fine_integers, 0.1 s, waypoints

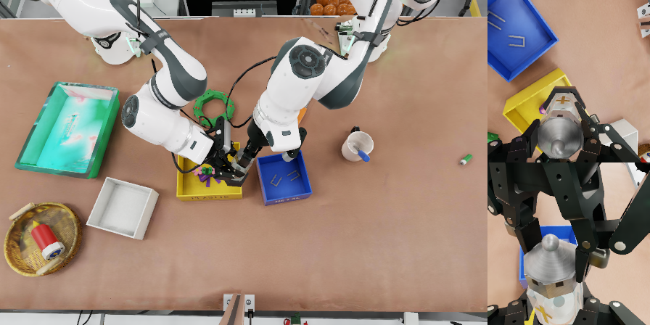R 592 9 231, 10 65 -75, 98 4 17, 55. L 585 32 282, 18 -29 -94, 85 -43 30, 51. Camera 860 33 1039, -32 -1 -95, 0 100 -1
59226,904,23064,-17531,-19542,-8326,5533,58546,3153,28247,23963,14262,120,5058

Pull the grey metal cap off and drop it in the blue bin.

59112,904,22898,-17500,-19502,-8295,1506,57943,4158,31593,23932,14265,63,1100
